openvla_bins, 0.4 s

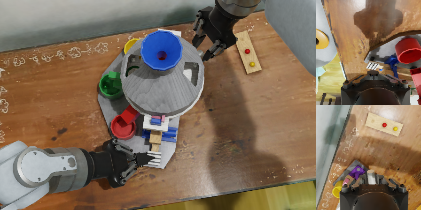R 89 -110 819, -24 39 89, 56 80 -20, 29. L -13 113 803, 69 1 72, -23 -95 23, 0. Camera 864, -2 -23 -97

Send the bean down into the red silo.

154 113 118 133 141 143 55 128 128 128 128 128 128 0
